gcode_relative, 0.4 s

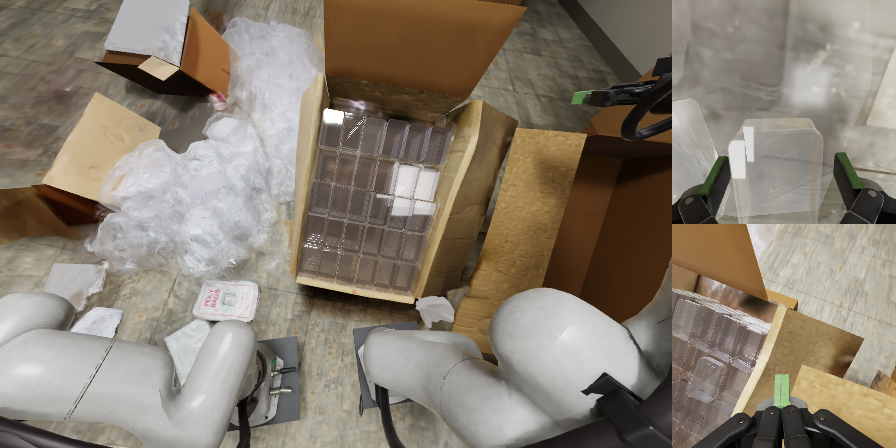R 467 -600 809, 74 17 -65, 22 -98 0, 0. L 14 743 33, -1 0 -100, 100 -5 -1, 91. Camera 74 -2 1110, 42 -10 -90, -12 -99 6

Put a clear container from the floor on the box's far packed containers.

T2 G91 G1 X0.1 Y0.0 Z0.0 A0.0 B0.0 C0.0 S90.8
